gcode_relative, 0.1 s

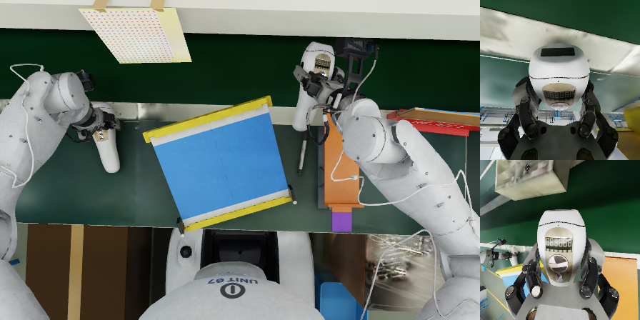R 511 -163 218, 68 33 -66, -1 -89 -46, 80. L 406 374 20, -18 -3 -98, 19 -98 0, 80. Camera 298 -12 962, 3 1 -100, 0 -100 -1

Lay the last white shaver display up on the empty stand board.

T1 G91 G1 X-11.6 Y6.1 Z2.3 A-0.8 B-0.3 C2.1 S39.3
T2 G91 G1 X0.0 Y0.0 Z0.0 A0.0 B0.0 C0.0 S39.0
